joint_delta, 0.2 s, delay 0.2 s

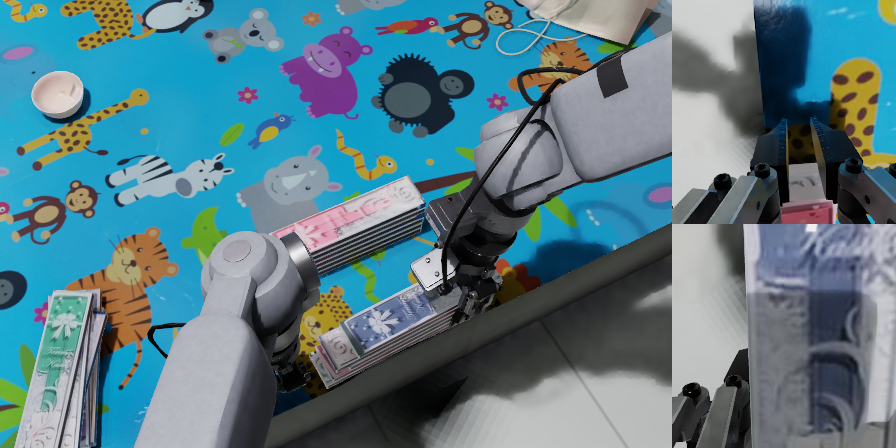R joints 14 64 -104 71 49 -18 -26, 442 -130 21, 0 17 -99, 100 3 0, 49. L joints 32 -71 23 -71 -140 -35 -71, 442 88 21, 0 -12 -99, 100 1 0, 15. Camera 100 200 1015, 45 -23 -86, -45 -89 0

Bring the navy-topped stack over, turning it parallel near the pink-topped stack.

R494503501494498507501522 L502498499507499505506499
